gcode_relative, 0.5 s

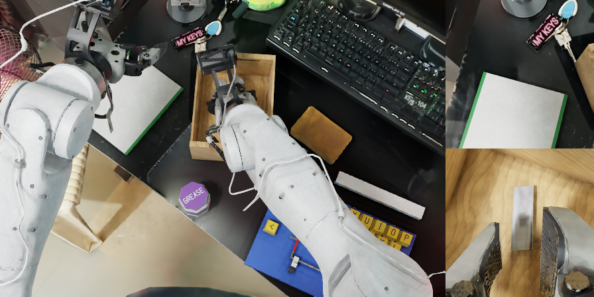R 583 68 36, 62 31 -72, 44 -90 0, 21. L 563 225 272, 82 -15 -55, -18 -98 0, 120. Camera 186 4 1079, 25 4 -97, 17 -98 0

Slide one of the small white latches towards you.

T1 G91 G1 X-0.3 Y0.3 Z29.7 A0.4 B0.2 C-0.1 S21.7
T2 G91 G1 X-16.0 Y-17.9 Z-9.9 A1.6 B1.3 C-5.0 S112.3
